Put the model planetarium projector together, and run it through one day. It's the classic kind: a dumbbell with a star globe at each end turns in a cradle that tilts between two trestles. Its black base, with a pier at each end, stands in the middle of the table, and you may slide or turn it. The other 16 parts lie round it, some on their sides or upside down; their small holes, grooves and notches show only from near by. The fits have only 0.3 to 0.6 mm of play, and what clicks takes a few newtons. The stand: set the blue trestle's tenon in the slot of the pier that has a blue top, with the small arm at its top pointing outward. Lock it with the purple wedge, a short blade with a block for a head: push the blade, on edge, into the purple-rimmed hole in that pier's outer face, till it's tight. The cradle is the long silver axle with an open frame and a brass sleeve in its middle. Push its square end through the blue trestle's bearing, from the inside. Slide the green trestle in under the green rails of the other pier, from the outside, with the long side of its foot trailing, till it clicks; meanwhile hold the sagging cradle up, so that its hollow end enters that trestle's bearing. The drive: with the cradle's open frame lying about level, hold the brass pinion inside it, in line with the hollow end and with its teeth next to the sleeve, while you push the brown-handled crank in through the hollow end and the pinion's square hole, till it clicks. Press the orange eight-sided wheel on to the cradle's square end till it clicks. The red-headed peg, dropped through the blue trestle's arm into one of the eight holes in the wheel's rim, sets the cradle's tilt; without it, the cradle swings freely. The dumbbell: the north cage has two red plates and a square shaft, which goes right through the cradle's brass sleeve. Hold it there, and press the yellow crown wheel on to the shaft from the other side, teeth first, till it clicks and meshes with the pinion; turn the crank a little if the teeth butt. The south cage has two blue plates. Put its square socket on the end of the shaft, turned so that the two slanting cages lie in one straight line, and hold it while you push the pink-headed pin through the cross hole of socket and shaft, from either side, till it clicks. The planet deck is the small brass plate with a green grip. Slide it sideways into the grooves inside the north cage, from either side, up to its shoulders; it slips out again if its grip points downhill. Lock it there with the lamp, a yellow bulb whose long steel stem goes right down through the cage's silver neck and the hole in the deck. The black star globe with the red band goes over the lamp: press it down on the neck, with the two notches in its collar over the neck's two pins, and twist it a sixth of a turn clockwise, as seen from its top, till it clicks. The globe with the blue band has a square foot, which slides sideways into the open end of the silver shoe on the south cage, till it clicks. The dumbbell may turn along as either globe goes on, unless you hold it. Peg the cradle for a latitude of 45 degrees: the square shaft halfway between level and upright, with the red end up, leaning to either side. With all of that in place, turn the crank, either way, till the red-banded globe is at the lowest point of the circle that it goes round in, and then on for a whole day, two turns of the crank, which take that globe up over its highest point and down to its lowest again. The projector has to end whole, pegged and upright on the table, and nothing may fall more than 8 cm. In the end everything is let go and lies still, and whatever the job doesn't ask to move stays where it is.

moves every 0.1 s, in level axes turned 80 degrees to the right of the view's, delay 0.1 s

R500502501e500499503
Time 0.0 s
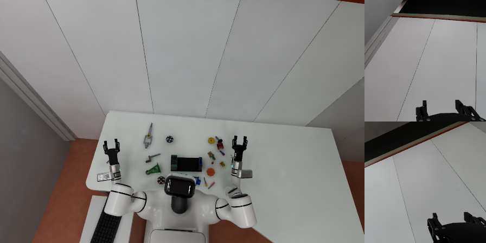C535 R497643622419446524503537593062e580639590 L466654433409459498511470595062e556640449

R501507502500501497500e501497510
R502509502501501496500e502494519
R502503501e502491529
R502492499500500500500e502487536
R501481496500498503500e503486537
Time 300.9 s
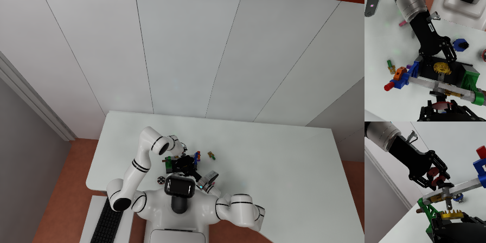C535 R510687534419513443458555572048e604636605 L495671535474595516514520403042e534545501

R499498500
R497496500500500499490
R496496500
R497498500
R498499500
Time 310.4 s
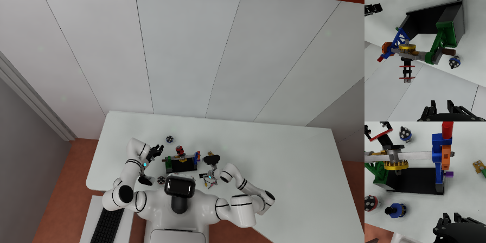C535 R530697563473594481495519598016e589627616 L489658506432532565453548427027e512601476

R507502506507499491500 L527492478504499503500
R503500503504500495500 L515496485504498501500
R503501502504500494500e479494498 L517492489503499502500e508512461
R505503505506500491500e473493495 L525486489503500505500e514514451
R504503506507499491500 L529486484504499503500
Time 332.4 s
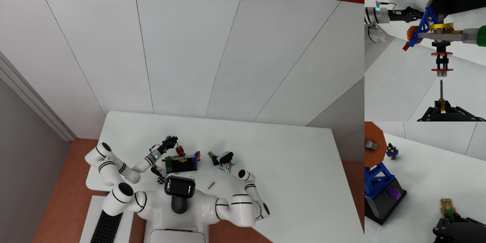C535 R498713592435571473462500592013e601633609 L481648530440515579440556443013e512595436

R500490500
R500480500
R488470499502497497490
R477465497503495493490
R468456489505492492490e449471527
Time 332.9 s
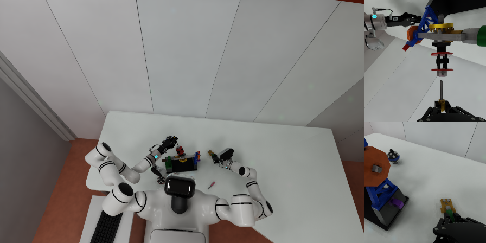C535 R494703591440575472460503592013e594628613 L481648530440515579440556443013e512595436

R471456483505490490490e440463523
R477453479506489490490
R482453475504491490490
R491455468503490490490
R495455467503491490490
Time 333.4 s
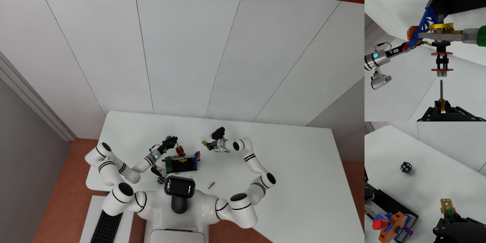C535 R485681578462587469447507585013e568611619 L481648530440515579440556443013e512595436

R501456465503491491490e458458491
R506458464502491491490e463458488
R513461465502491490490
R517463463502491490490
R522473467501492491490
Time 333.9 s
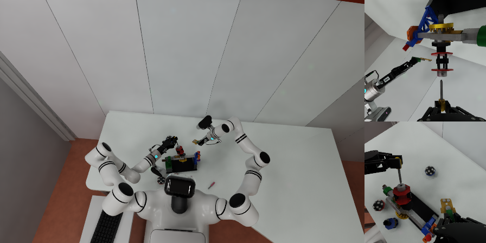C535 R490661561484594469437515576013e550595612 L481648530440515579440556443013e512595436

R522481473501493492490
R520487479501494493490
R513491484500496496490
R512496488500497496490e496491495
R513498489500497496490e496492496
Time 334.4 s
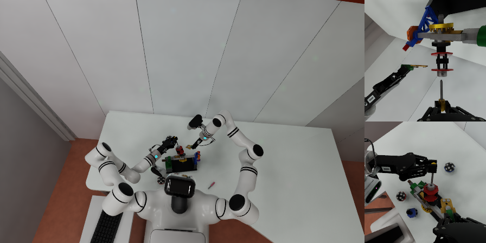C535 R499655551497595469433521571013e544588606 L481648530440515579440556443013e512595436

R510496490500497497490
R509498493500498498490
R509499493500498498490
R506500496
R502502495
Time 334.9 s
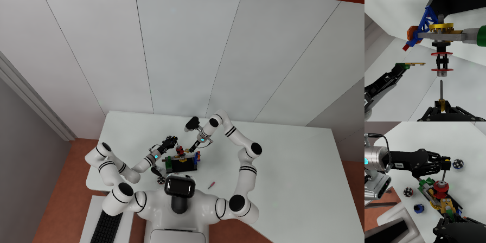C535 R503654547502595469431524568014e542587604 L481648530440515579440556443013e512595436

R500503495
R498504494
R498504494
R499504494
R499502496
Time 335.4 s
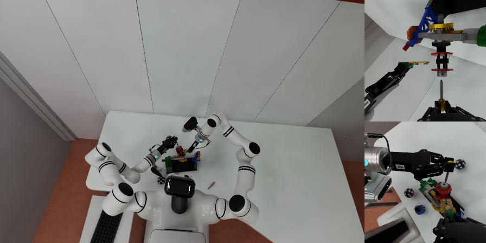C535 R502655545502595469431524568014e542587602 L481648530440515579440556443013e512595436

hold
hold
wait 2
L501502499501499500490
L502504498
L502503499
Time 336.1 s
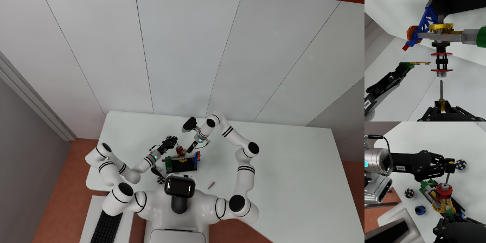C535 R502656545502595469431524568014e541587602 L481649529439514578440557443013e512596436

L502502500
L502501500
L502502500
L501502500
L501502501
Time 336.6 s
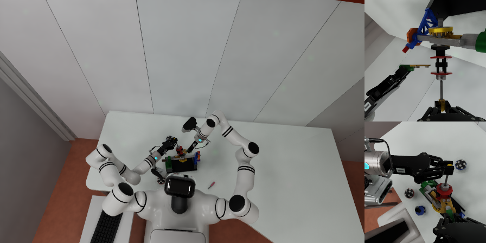C535 R502656545502595469431524568014e541587602 L482650529439514578440557443013e512598436

L502503501
L504505502
L503504501
L503505501
L503505502
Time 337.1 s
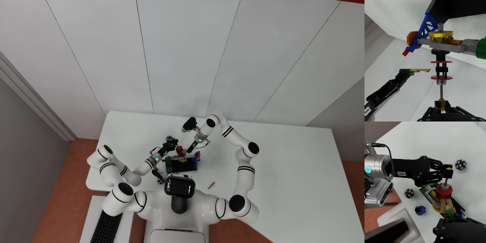C535 R502656545502595469431524568014e541587602 L483652530439514578440557443013e513600437

L504505502
L502502500
L501501500
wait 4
R500501498501501500490
R499502495503501500490
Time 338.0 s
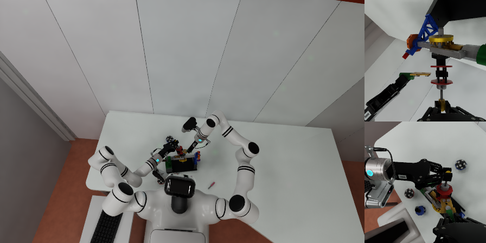C535 R502656544502595469432524569014e541587601 L484653530439514578440557443013e513602437

R499502493503500501490
R500501495
R500502498
R499502499
R499502499
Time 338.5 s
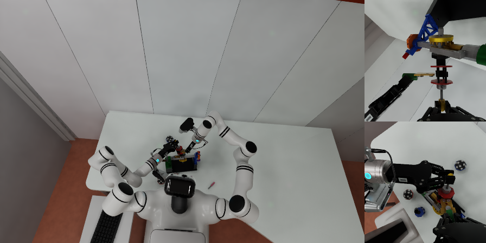C535 R502657542501596472431521570014e540587599 L484653530439514578440557443013e513602437

R499501499
R499501499
R499502498
R498503497
R497503496
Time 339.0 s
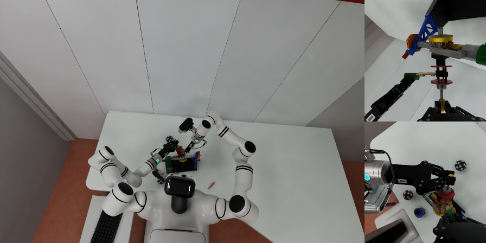C535 R501657542501596472432521570014e540587598 L484653530439514578440557443013e513602437

R497503496
R497503496
R497503495
R497503496
R497503496
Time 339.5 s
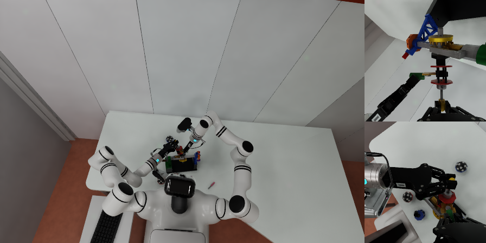C535 R499659540501596472431521570014e539588596 L484653530439514578440557443013e513602437

R497503495
R498502496
R499502498
R499501498
R499501498
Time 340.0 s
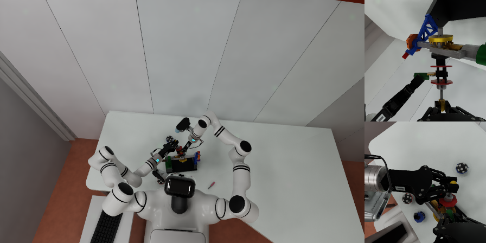C535 R498660538501596472432521570014e538588594 L484653530439514578440557443013e513602437

R499501498
R499501498
R499501498
hold
hold
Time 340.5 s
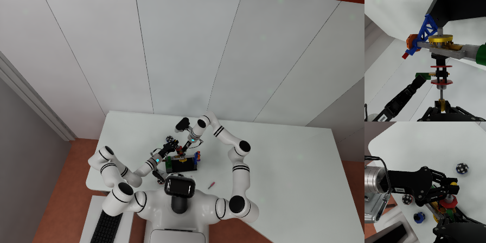C535 R498661538501596472432521570014e538588593 L484653530439514578440557443013e514602437

R500500500
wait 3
L501503501
L503505501501500499490
L503505501
L502503501
L502503501
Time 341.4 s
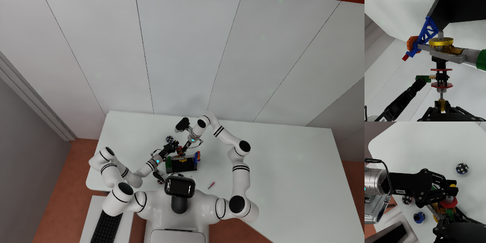C535 R498661538501596472431521570014e538588593 L485655531439514578441558444013e514603438

L502503501
L501502501
L501502501
L501502501
L502502501
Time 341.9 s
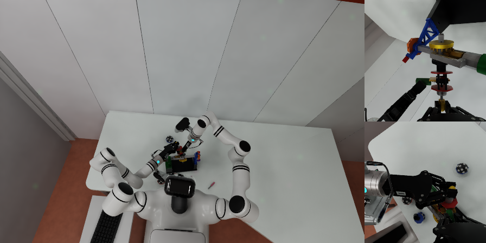C535 R498661538501596472432521570014e538588593 L486656531439514578441558444013e514605438

L501502501
L502503501
L503504501
L502504501
L502503501
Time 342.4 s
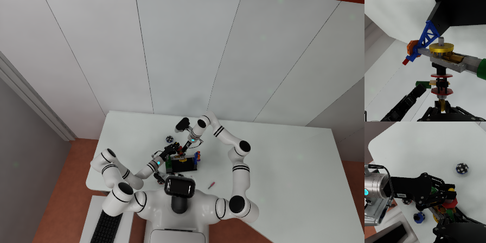C535 R498661538501596472432521570014e538588593 L487657532439514578441558444013e515606439

L501502501
L501502501
L501502501
L501502500
hold
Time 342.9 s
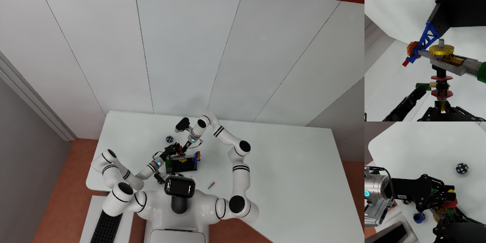C535 R498661538501596472432521570014e538588593 L487658532439514578441558444013e515607439

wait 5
L500500500
hold
hold
hold
R500500500500500500514 L500500500500500500514
R500500500500500500510 L500500500500500500510
R500500500500500500507 L500500500500500500507
R501501502 L498498499
L498498499
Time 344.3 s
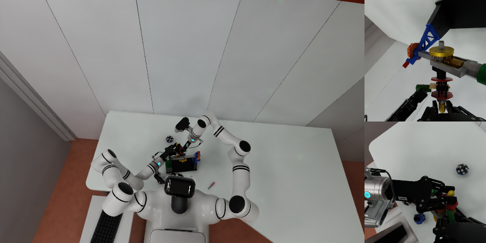C535 R498661538501596471431521570023e538588595 L487658532440514578441558444021e516607438

L498498500
R500492504 L504498493
R500484506 L509497487
R503481510498508498540 L512500482502500496500
R507483514496516497540 L512499481504501492500
R508488516495518496526 L509502484506501488505
R508491513494517496508 L504503489507502485505
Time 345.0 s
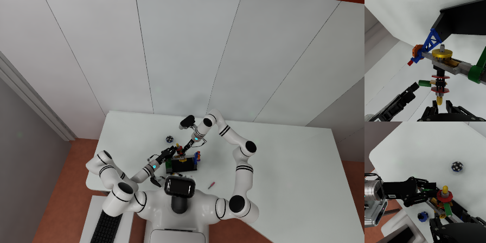C535 R501653542499594467446528579061e541586601 L493657524442515580448568449023e517604433

R509495510494517495500 L503505492506502484500
R508497508494518495500e514500523 L501505492506502485500
R508499506494518494500e515500522 L502505493506502484500
R508500505494517494500 L501506492505502485500
R509503503494516494500 L501506493505502485500
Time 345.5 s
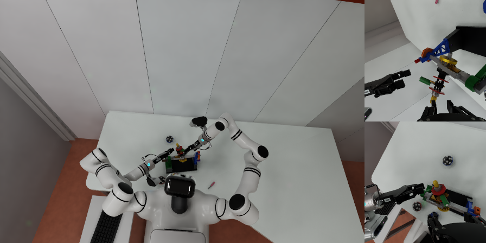C535 R505651545497590457477541588062e548589612 L494659521451522584471587461026e516598430

R510504502494516494500 L501507492505501484500
R510505500493517494500 L501506492505501484500
R509506499493516493500 L501507491504501484500
R509508498493516492500 L500507491504501484500
R509508497493516492500e516507513 L501507491504501484500
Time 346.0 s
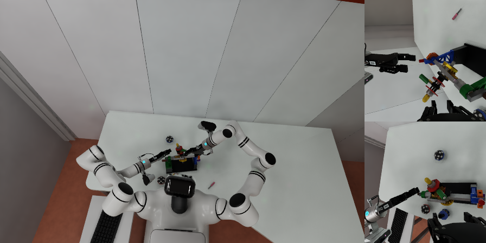C535 R511654544494585448510552585062e556594619 L495663517460527587502596471026e515592428

R510510496493516492500e516507512 L501508490503500485500e501492496
R509511495494516492500 L501508490503500484500e501493496
R510513493493515492500 L501508490503500483500
R509514492493514491500 L502508490502500484500
R510517491493514490500 L501507491502500484500
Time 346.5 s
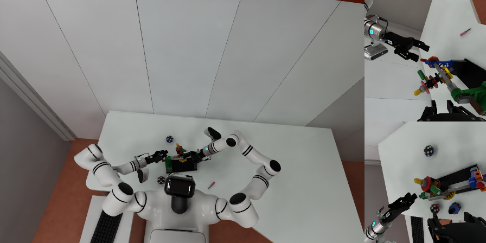C535 R515660541491579440541558570062e564600623 L496667512469533589533592478026e514588428

R509516489492515491500 L501508490502500484500
R510517488492514490500 L501507490502500484500
R509518487492514490500 L502507491501499483500
R508519485492514489500 L501506492501499484500
R509519485492513489500e511514498 L501506491501499484500
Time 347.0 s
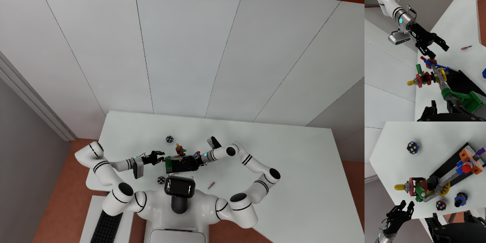C535 R520669535488572432568556548062e572610623 L497670507479538590562576483026e513586430

R507520484492513489500e511514497 L502507491501499484500
R506520485492514489500 L502507492501499483500
R506520483492513488500 L502507493500499483500
R506521482491512488500 L502506493500499484500
R504521481491512488500 L502506493500499483500
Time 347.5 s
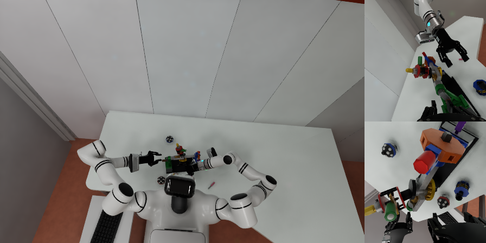C535 R523680527485565425587545522062e577619620 L498674503488542590584552487026e511587433

R506522480491513487500 L502506493499498483500
R504521479491512487500 L502505494499498484500e499501502
R504522479491511487500e506517484 L502505494498498483500
R502520479491511488500e504516483 L502505495498498484500
R502518482492509489500 L502504497498499487500
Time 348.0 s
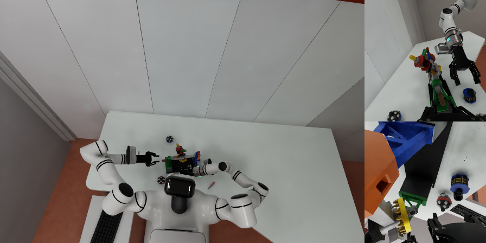C535 R525692517483557419597525497062e581628612 L499677499498546589597521491026e510587435

R501513486494507492500 L502503498499499490500
R501510487496505493500 L501502499499499493500
R500509489496504495500 L501502499499499494500
R499508490497503496500 L500502500499500496500
R500506492498503496500 L501502500499500497500
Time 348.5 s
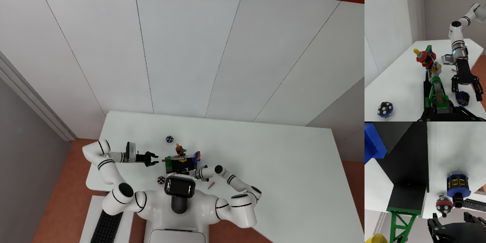C535 R525698511482553417598513487062e583633605 L499678498503548588599507493026e510588437

R499504493498502497500 L501501500500500497500
R500505494498502498500 L501501500500500497500
R500504494498502498500 L501502500499500497500
R499504495498502497500 L501502499499500497500
R498504496498502498500 L500501500499500498500
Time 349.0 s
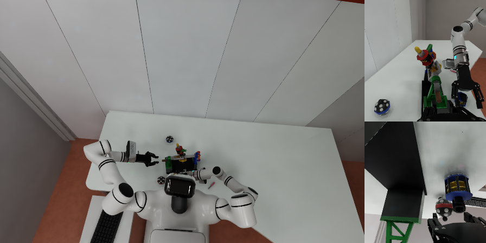C535 R525701509482551416598508483062e583635602 L499678498505548587600502493026e509589438

R499501497
R501499498e497498502
Re497498503
R498500501
R498500501
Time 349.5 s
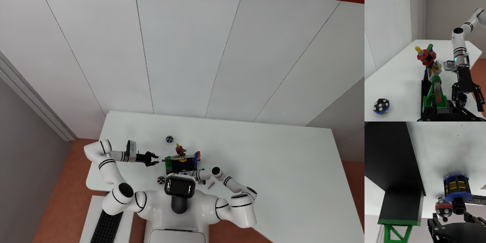C535 R525701508481550415598507483062e582635601 L499678499506549587600501493026e509589438

hold
hold
hold
L501505509
L502509516500499499500
L502508518
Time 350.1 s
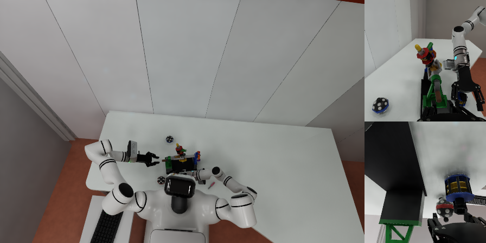C535 R525701508481550416598507482062e582635601 L500681501506549587600500494026e509590439

L501506513
L500505511
L500504510
L499503509
L499503507
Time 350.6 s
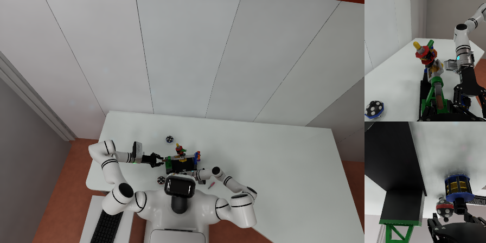C535 R525701508481550416598507482062e582635601 L501683507506549587600499494026e509592442

L499502506
L499502507
L498503508
L499501505
L499500502501500500474
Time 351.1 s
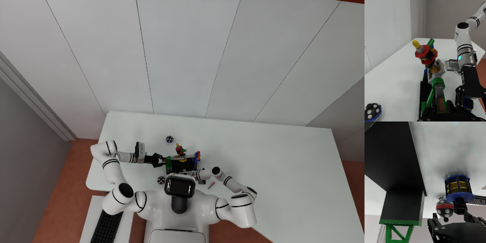C535 R525701508481550416598507482062e582635601 L501685509506549587600499494026e509593444

L498499501501500500474
L499499500500500500486
L500499500500500501488
L499499500500500501488
L499500500500500500488
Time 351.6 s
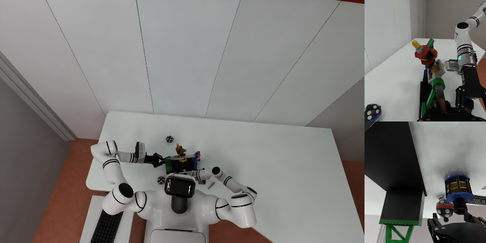C535 R525701508481550416598507482062e582635601 L501685509506549587600500493012e509593444

hold
hold
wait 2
R498506492
R497510485
R497508482
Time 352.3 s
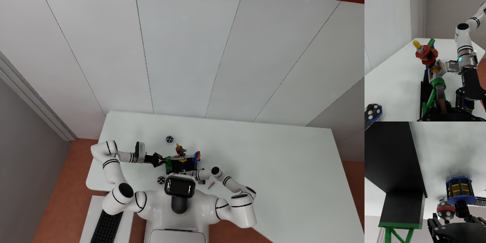C535 R524703506481551416598507482062e581636600 L500685509506549587600500493012e509593444

R498505486
R498504489e490499493
R498503490e490499495
R497503492
R498503493
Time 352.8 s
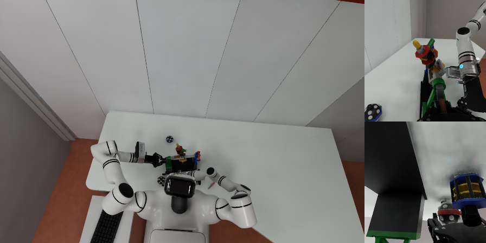C535 R523706500481550416598507482062e578637595 L500685509506549587600500493012e509594444

R499502493
R498502493
R498502493
R499501495
R499500497500500499460e494498500
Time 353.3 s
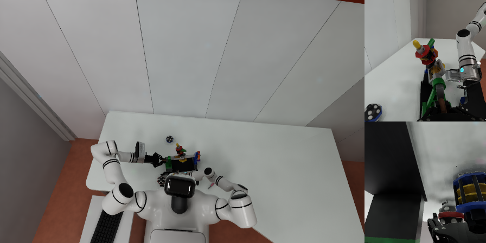C535 R523707498481550416598507483062e576637592 L500685509506549587600500493012e509594444

R499500499500500499460e494497501
R499500501500500500460
R499500501500500500460
R500500500500500500460
hold
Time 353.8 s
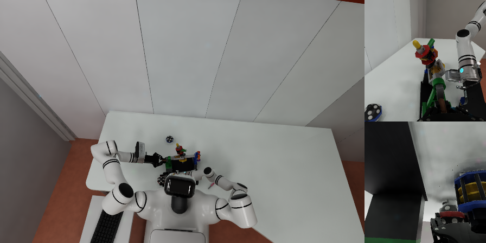C535 R523707497482550416598507483051e575635595 L500685509506549587600500493013e509594444

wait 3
R500490500
R500479500
R503465511499501495490
R506457523498503490490
R504458532499504488490
R502460533499505485490e489461541
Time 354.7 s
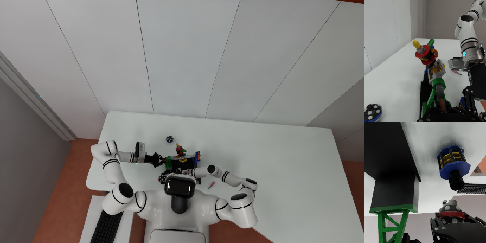C535 R525689503485549414597491478051e573627608 L500685509506549587600500493013e509594444

R500460533498505484490e490460535
R497461534498506484490
R494461535498506484490
R492461534498505484490
R488461535499506484490
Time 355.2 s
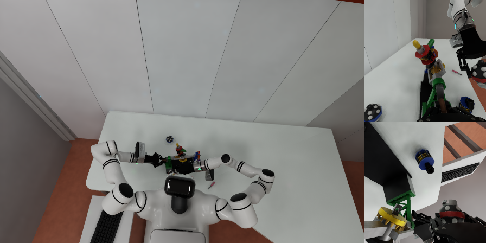C535 R524668519492548413586459469051e570609622 L500685509506549587600500493013e509594444

R486461536500507484490
R481462537500508485490
R478462537501508486490
R474465536501509487490e490465504
R470466535501509488490
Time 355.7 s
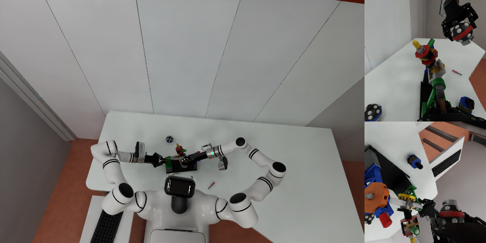C535 R514649538493550414565437458051e567593628 L500685509506549587600500493013e509594444

R470475529502509490490
R472481521502508494490
R475485519502507494490
R484490512502504497490
R481494509502506498490
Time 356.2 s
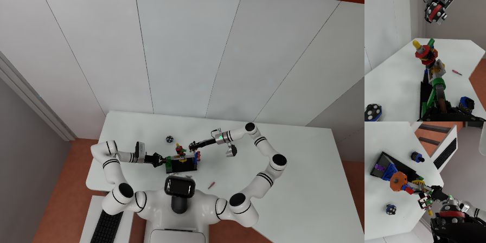C535 R501640550488555417550431447051e562584626 L500685509506549587600500493013e509594444

R473497512502509497490
R466496514503510498490
R480497506501506498490
R480504501501506499490
R473511501502509499490
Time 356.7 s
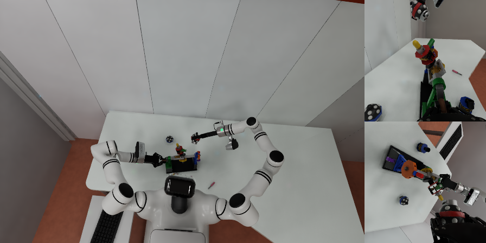C535 R488640555478558422537431438051e558582623 L500685509506549587600500493013e509594444

R470511501502509500490
R480507500501506500490
R486509496501504501490
R488511495501504501490
R491510495500503500490
